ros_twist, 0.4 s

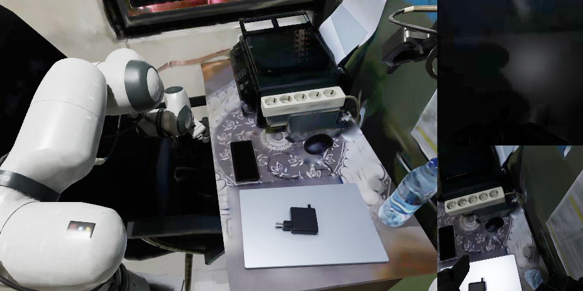R 351 -236 407, 50 1 -87, -1 -100 -2, 89. L 623 320 -235, -7 -7 -99, -97 -22 8, 0. Camera -101 -4 712, 64 18 -75, 17 -98 -9

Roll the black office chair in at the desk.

right_twist: {linear: {x: 0.000, y: 0.000, z: 0.000}, angular: {x: 0.00, y: 0.00, z: 0.00}}
right_gripper: {position: 0.089}
left_twist: {linear: {x: -0.040, y: 0.078, z: 0.125}, angular: {x: 0.00, y: 0.00, z: 0.00}}
left_gripper: {position: 0.000}
